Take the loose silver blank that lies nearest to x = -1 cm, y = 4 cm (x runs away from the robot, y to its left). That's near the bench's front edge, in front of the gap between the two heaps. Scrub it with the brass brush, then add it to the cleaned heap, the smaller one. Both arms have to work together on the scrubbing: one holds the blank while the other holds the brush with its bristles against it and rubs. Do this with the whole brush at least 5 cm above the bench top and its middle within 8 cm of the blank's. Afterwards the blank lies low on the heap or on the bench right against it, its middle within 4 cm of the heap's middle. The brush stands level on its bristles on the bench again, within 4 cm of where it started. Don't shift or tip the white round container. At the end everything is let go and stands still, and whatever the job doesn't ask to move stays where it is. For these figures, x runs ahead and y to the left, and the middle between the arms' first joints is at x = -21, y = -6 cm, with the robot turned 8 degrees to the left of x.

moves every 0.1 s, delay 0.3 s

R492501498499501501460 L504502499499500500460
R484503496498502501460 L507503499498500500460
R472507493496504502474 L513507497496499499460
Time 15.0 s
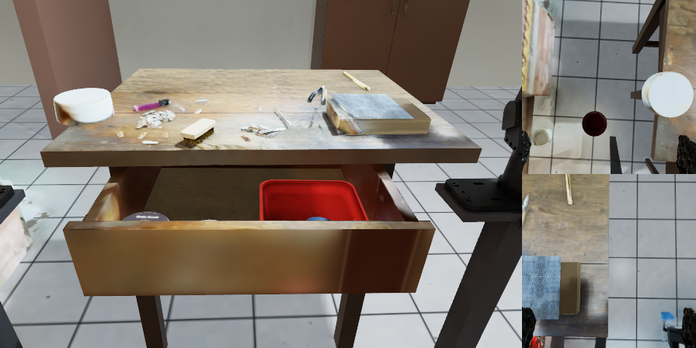C530 R599493431496586550600502505094 L377495417497588548600500506094

R465510490495505502494 L518511495495498499479
R463512486494508502500 L520515493494497499489
R475508487496509501500 L514512492494497499500
R476507486496511501500 L513510491496496500500
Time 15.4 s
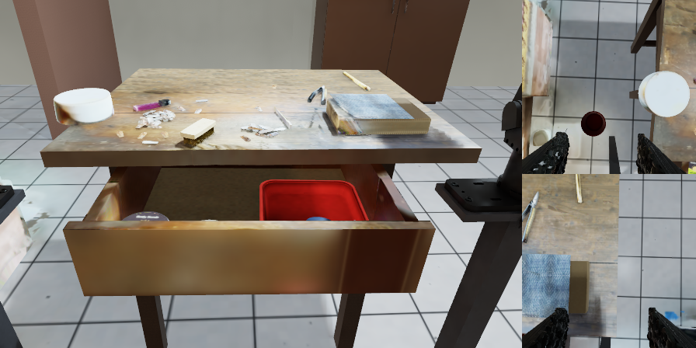C530 R592494431494587548600503507051 L380495417498588547600500505041

R475509485496511501500 L513510490496496500500
R468512483495510501500 L517513489495497500500
R477511485496510501500 L512508491497497500500
R479511486496511501500 L511508490497496500500
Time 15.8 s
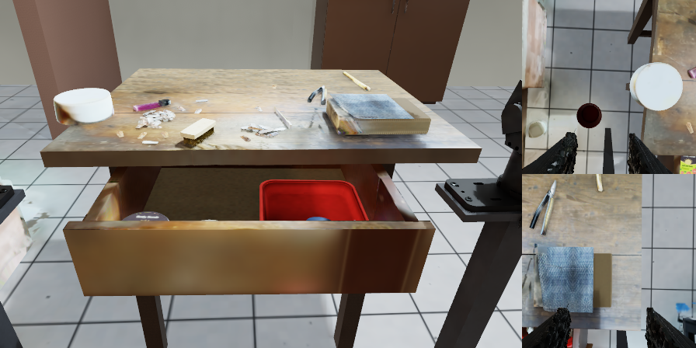C530 R580497429493589544600505505050 L385500417499591542600499505035

R477514487495511501500 L512509490497496500500
R470517487494510500500 L516512489496496500500
R476516490494509500500 L512508491497496500500
R477518492494510499500 L511508492498496500500
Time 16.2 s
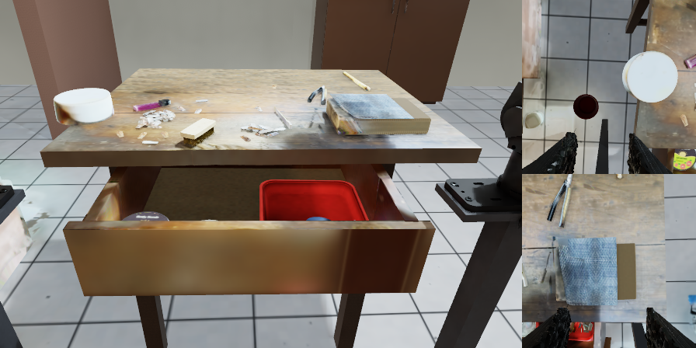C530 R568500425492591542600508501050 L390504416499593537600499506035

R475519491494511499500 L511510492498496501500
R469520490494510499500 L514513491496497501500
R476517492495509499500 L510509493498497500500
R477517494496510499500 L509509495499496500500
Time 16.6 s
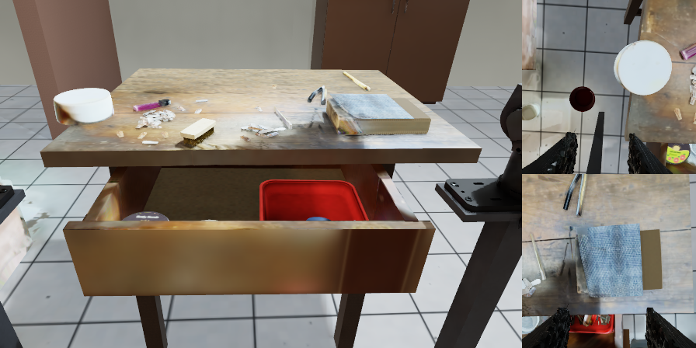C530 R557503422492592537599510497050 L395508414499594533600499507035

R475516494497510500500 L510512495498496500500
R467519493496509500500 L514514494497497500500
R473515496497508500500 L510509496498497500500
R472515497498508501500 L510511496498496501500
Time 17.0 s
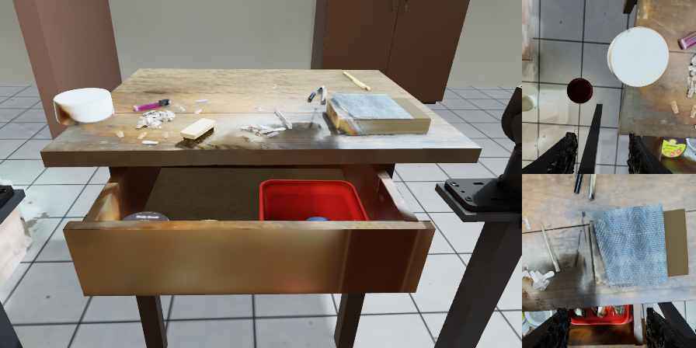C530 R547509418493595532599510492050 L399512412499596528600499508035

R469512497499508502500 L510514497497496501500
R462514495498508502500 L513518496496497501500
R469510498499507502500 L509515497496497501500
R469510498499508503500 L510516498496497501500
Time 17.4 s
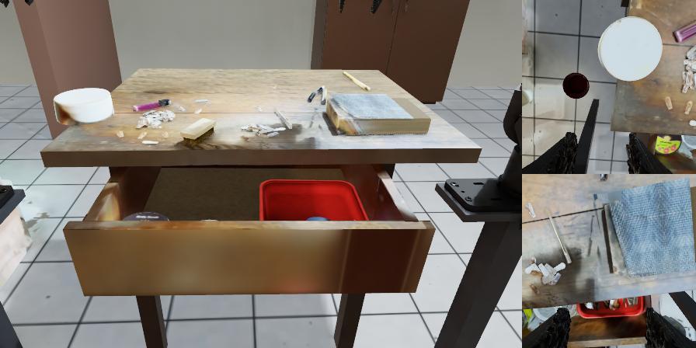C530 R538515415495596527599509487050 L404515411499597526600498509035

R467509496498508504500 L510517497496497501500
R460512494497507504500 L513520496495497501500
R466511495497506503500 L509517497496497501500
R466512494496506503500 L509517498496497501500
